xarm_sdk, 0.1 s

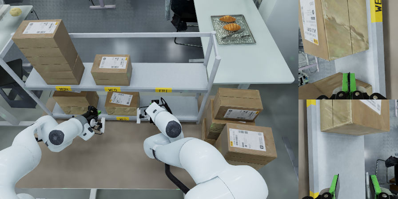R 584 -161 162, 70 31 -64, 69 -4 73, 45. L 570 155 147, 73 -24 -64, -65 6 -76, 0. Camera -7 -210 1118, 56 6 -82, 2 -100 -6
right.set_servo_cartesian([584.3, -161.0, 162.3, 131.5, -13.8, 102.1])
right.set_gripper_position(467)
left.set_servo_cartesian([569.9, 154.7, 146.9, -130.2, -6.2, -102.7])
left.set_gripper_position(0)

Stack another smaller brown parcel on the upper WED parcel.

right.set_servo_cartesian([570.5, -183.6, 179.2, 131.0, -11.7, 100.7])
right.set_gripper_position(473)
left.set_servo_cartesian([551.7, 145.8, 156.0, -130.7, -6.3, -103.6])
left.set_gripper_position(2)
